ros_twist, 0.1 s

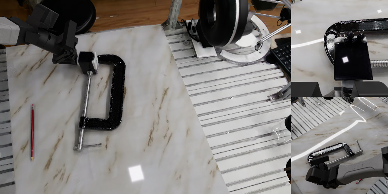R 423 284 14, 71 -14 -70, -28 -95 -10, 15. Camera 482 -291 819, 17 42 -89, 96 -25 7

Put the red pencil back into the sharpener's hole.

twist: {linear: {x: -0.020, y: 0.004, z: 0.041}, angular: {x: 0.11, y: -0.14, z: 0.12}}
gripper: {position: 0.020}
